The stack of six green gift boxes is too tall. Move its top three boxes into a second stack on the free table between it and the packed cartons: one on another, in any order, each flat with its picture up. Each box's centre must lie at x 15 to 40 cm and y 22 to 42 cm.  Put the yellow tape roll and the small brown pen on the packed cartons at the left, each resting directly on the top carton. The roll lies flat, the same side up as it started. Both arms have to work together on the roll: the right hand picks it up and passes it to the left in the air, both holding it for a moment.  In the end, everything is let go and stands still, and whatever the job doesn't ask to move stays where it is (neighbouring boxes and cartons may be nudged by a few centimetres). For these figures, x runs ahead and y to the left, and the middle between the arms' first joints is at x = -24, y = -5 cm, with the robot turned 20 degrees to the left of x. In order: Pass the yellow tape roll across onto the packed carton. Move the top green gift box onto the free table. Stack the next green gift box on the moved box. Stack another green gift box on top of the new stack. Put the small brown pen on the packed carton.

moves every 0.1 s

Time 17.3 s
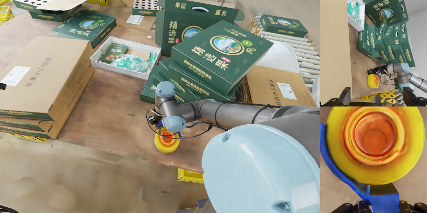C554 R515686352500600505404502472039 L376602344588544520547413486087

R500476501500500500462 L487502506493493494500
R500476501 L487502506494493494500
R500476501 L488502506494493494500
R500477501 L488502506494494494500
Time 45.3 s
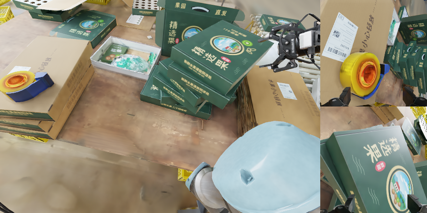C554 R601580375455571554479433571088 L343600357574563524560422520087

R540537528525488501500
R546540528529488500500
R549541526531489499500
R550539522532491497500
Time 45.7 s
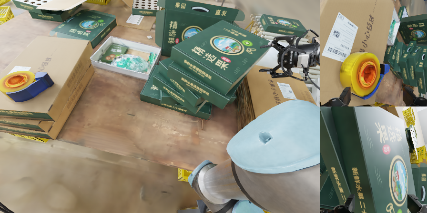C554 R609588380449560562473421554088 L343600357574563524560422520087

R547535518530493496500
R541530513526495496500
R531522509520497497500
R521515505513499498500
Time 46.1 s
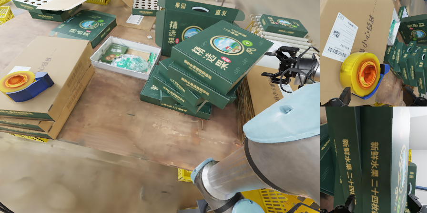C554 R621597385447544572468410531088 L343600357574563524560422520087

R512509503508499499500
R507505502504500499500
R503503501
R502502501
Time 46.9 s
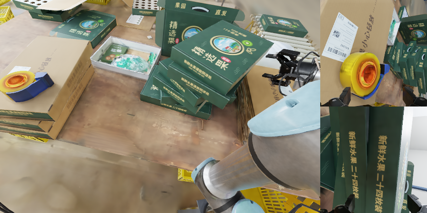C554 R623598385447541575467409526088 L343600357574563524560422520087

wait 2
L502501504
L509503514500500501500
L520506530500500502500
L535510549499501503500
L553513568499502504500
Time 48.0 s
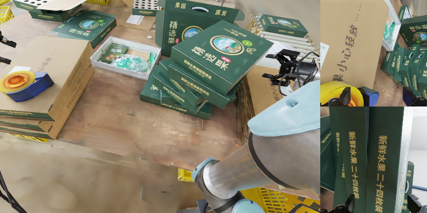C554 R623598385447541574467409526088 L366605384571567522564425519087

L617511588501502502500
L597508570
L621507574502502500500
L592505553
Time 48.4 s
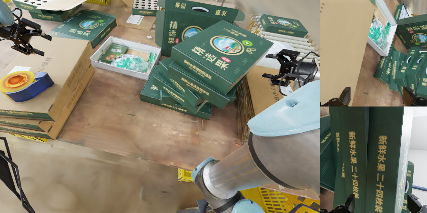C554 R623598385447541574467409526088 L391607403571567522565426517087

L619504557502502499500
L592503542
L623502546502502498500
L596501533502502498500
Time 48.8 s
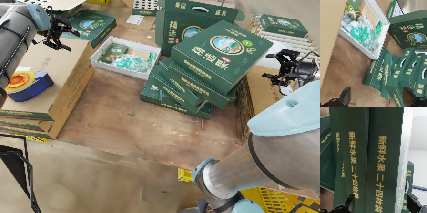C554 R623598385447541574467409526088 L413607413571567522565426516087

L627500535502503496500
L599500524501502497500
L629498523501503495500
L600498515501502496500
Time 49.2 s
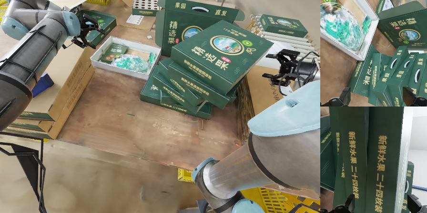C554 R623598385447541574467409526088 L443607421574564521563423513087

L627496511501503494500
L647494504501504492500
L622495501501503493500
L635493493500504492500
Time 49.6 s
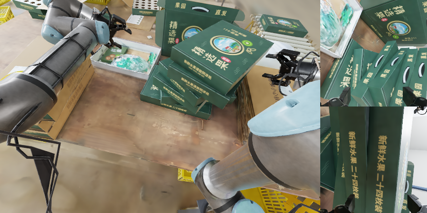C554 R623598385447541574467409526088 L474605423578560520559420510087

L636493485500505491500
L607494485499504493500
L608494480499504492500
L599494477499504492500
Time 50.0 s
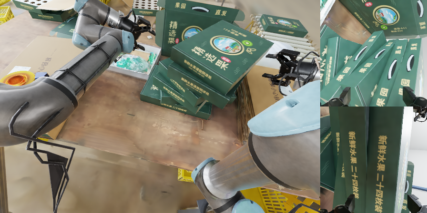C554 R623598385447541574467409526088 L500604420581555517555417509087

L589494476499504493500
L571495479499503494500
L548497485499502496500
L528499491
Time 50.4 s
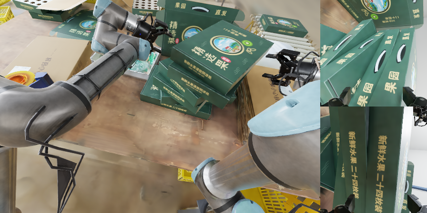C554 R623598385447541574467409526088 L519602415585551514550414508087

L515500495
L507501498
L503501499
hold
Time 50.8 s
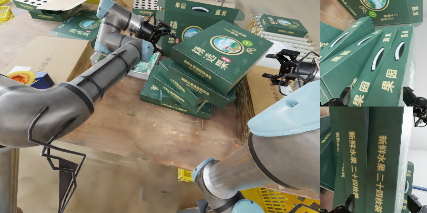C554 R623598385447541574467409526088 L523602414586550514549413508087

hold
hold
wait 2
L500500500500500500460
L501501499500500500460
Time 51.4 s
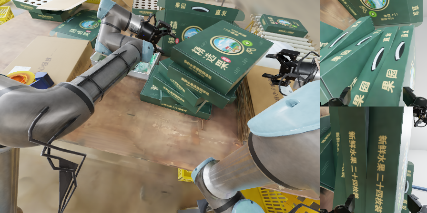C554 R623598385447541574467409526088 L523602414586550514549413508087

L502501498500500500460
L503501496
L504500496500500500460
L505499495500500500460
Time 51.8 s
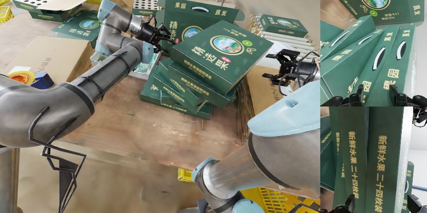C554 R623598385447541574467409526088 L524603413586550513549413509047

L505497495501500500460
L505497495501500500460
L507497492501500500465
L510497490500500500479
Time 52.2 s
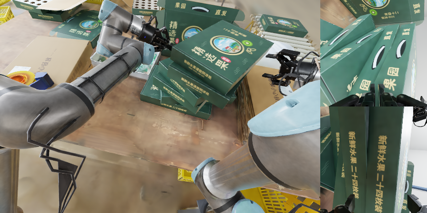C554 R623598385447541574467409526088 L525603412586550514549413508008

L511497489500500500491
L511497489500500500493
L510497489
L510497490
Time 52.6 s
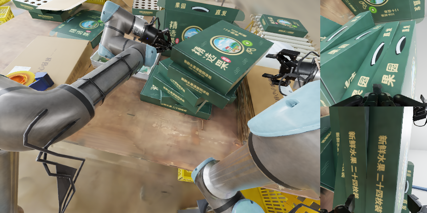C554 R623598385447541574467409526088 L527603409585550513549414509000

L510497490
L510497489
L510497488
L511497487
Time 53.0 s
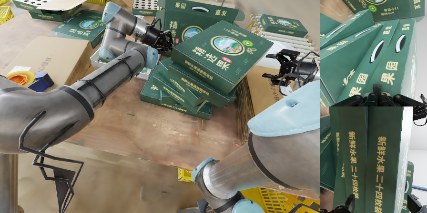C554 R623598385447541574467409526088 L529603407585550514550414509000

L511497487
L511497487
L509497489
L509497490
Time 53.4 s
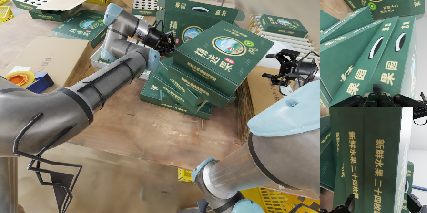C554 R623598385447541574467409526088 L531603405585550514550414509000

L509497490
L509497491
L508497491
L508497491
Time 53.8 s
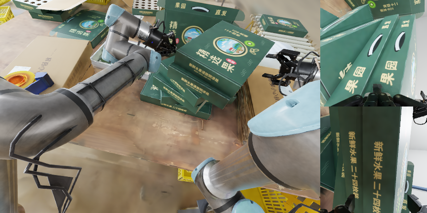C554 R623598385447541574467409526088 L532603403585550514550414509000

L508497492
L507497492
L507497493
L506497493
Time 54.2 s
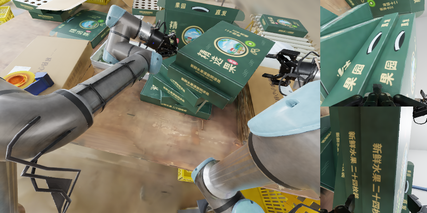C554 R623598385447541574467409526088 L533603402585550514550414509000

L506497493
L506497494
L505497494
L505497494
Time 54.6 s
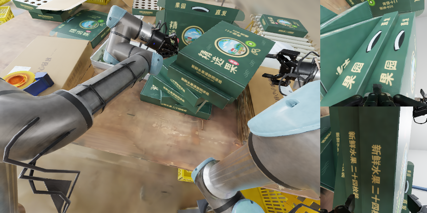C554 R623598385447541574467409526088 L534603401585550514550414509000

L505497495
L505497495
L505497495
L505497495
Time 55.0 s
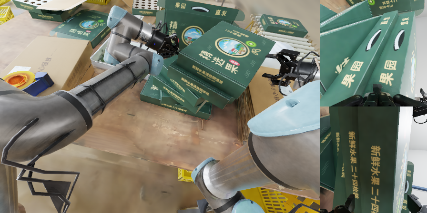C554 R623598385447541574467409526088 L535603400585550514550414509000

L505498495
L505498495
L505498495
L505498495
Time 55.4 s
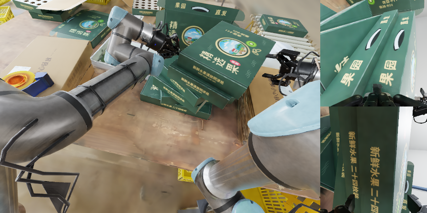C554 R623598385447541574467409526088 L535603400585550514550414508000

L504497495
L504497496
L503497497
L503497497
L503498497
L503498498
L502498498
L502498498
L502498498
L502498498
L502498498
L502498498
L502498498
R497501503 L497497501501502499500
R495503506 L492497504501503498500
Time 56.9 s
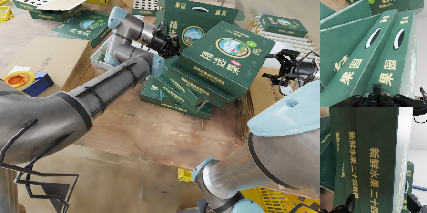C554 R623598385447541575467409526088 L536603399585550513549413508000

R494504507 L489496505501504498500
R491506510 L485495507502507496500
R489507513 L482494506503511494500
R488508514 L483494504503513493500
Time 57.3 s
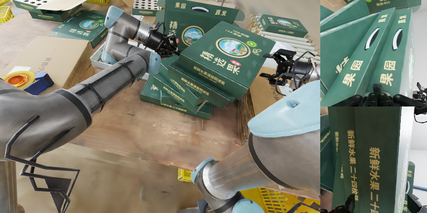C554 R621600387447541574467409526088 L533602400588547509547412504000

R487507514 L481493503504515491500
R487507514 L480492502504517490500
R489506512 L480492502504516490500
R491505510 L479492502504518489500
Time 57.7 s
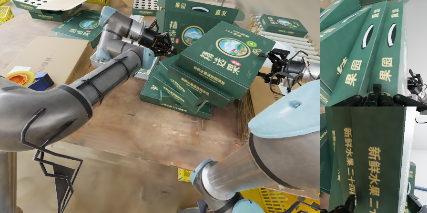C554 R619602391447541574467409526088 L528601400591541498541409496000

R492504509 L478492502504518489500
R494503507 L480492502504517490500
R495502506 L479494503504517490500
R496501505 L478495503504517490500
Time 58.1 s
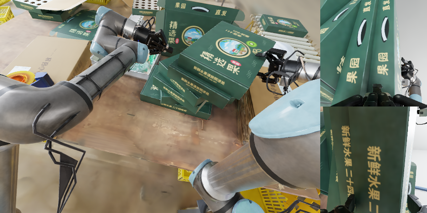C554 R617602392447541574467409526088 L524600401593534487533406489000

R497501504 L477497504504517489500
R497501503 L482497504504513491500
R498500502500500500492 L487497503503508494500
R498499501500500500492 L493497502502504496500
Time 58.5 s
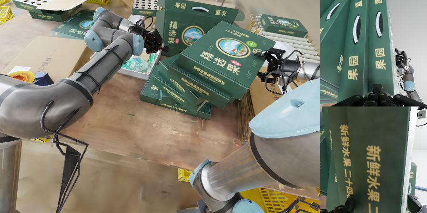C554 R617603393447541575467409526088 L519600402593527476523404482000

R499498501500500500460 L496498501
R499497500500500500460 L498498500
R498492501499500499460 L499498500500501499540
R497488502497500497460 L500499500500500500540
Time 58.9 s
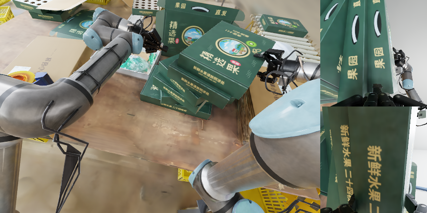C554 R617603393447542574467410527081 L518599402593526475521404481000

R493485504497500496460 L500499500500500500540
R489483505496500495490 L500500500500500500540
R487484505497500495490 L500500500500500500540
R485484506497500495490 L500500500500500500540
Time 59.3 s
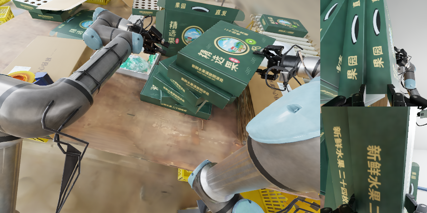C554 R615600394449546573464412530080 L518599402593526475521404481040

R486486505498500495490 L500500500500500500540
R486489505499500496490 L500500500500500500540
R486491505 L500500500500500500535
R486494504 L500500500500500500521
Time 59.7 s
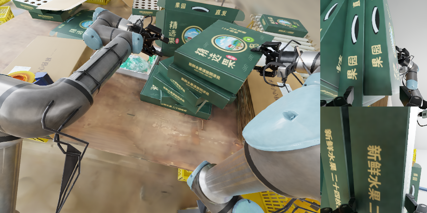C554 R612598395451549572461413532080 L518599402593526475521404481080

R487495504 L500500500500500500508
R487496503 L500500500500500500507
R488497503
R489497503
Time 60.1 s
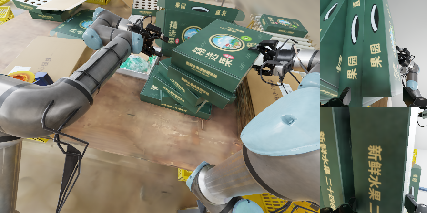C554 R609597396451549572461414532080 L518599402593526475521404481087

R490497503
R491497502
R492497502
R492497502
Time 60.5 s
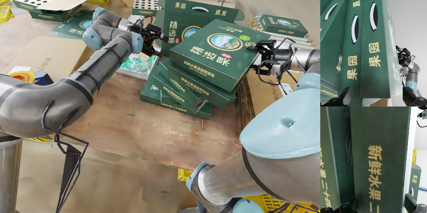C554 R607597397451549572461414532080 L518599402593526475521404481087

R493497502
R493497502
R494497501
R494498501
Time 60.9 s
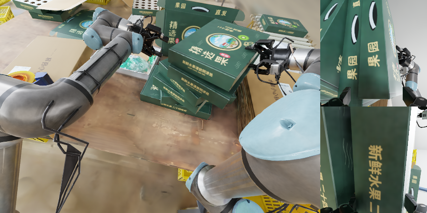C554 R606597397451549572461414532080 L518599402593526475521404481087

R494498501
R494498501
R494498501
R494497501
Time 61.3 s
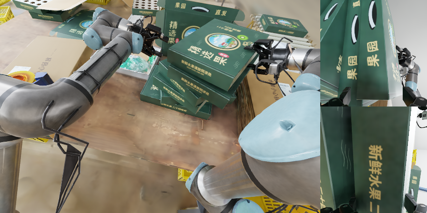C554 R605597397451549572461414532080 L518599402593526475521404481087

R494497501
R494497501
R495497501
R495497501
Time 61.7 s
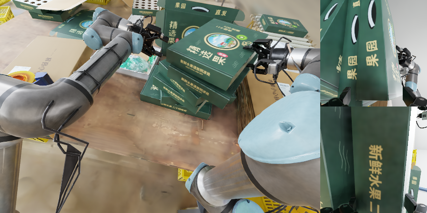C554 R604597397451549572461414532079 L518599402593526475521404481087

R496498501
R497498501
R498498500
R498498500
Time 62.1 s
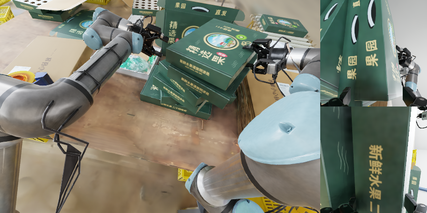C554 R603597398451549572461414532079 L518599402593526475521404481087

R498498500
R499498500
R499498500
R499498500
R499498500
R499498500
R499498500
R499498500
R499498500
hold
L505503497
L510505495
L514508492
L518508491
L520507490
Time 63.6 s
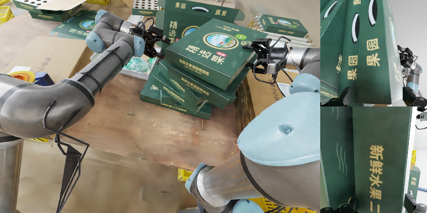C554 R603597398451549572460414531079 L521601401593526475521404481087

L521507491
L522506491
L518505493
L516504494
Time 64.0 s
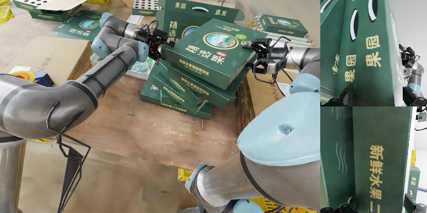C554 R603597398451549572461414531079 L525602399593526475521404481087

L515504495
L513504495
L511504496
L508504497499499500460
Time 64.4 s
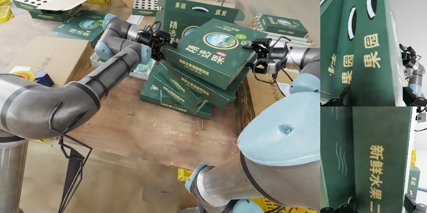C554 R603597398451549572461414531079 L528603398593526475521404481087

L505503498499499500460
L503502499499499500460
L502502499
L502501499500500500460
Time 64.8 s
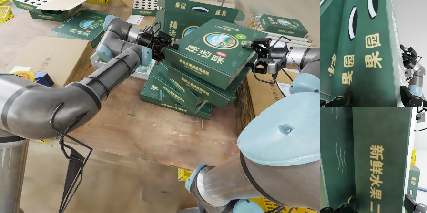C554 R603596398451549572461414531079 L529603398594526476521404481080

L502501499500501500460
L502501499500501500460
L502501499
L502501499
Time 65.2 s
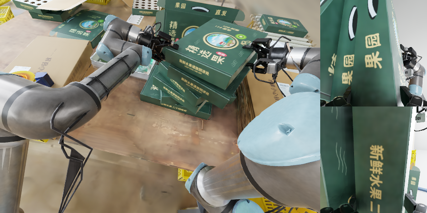C554 R603596398451549572461414531079 L529603398593526475521404481080

L502501499
L502501499
R499500499500500501490 L500497498501500501490
R497499498501500502490 L499495497
R496498498501500503490 L497492497502500502490
R496498497502500503490 L497491497502500503490
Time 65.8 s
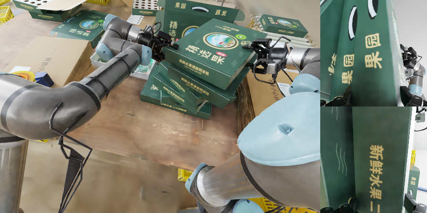C554 R603597397450548572462413531079 L529603397593527475522404481080

R495497497502500503490 L496490496502500503490
R495496497503499503490 L496490496502500502490
R495496498503499502490 L497489497503500502490
R495496498503499502490 L497489497503500502490
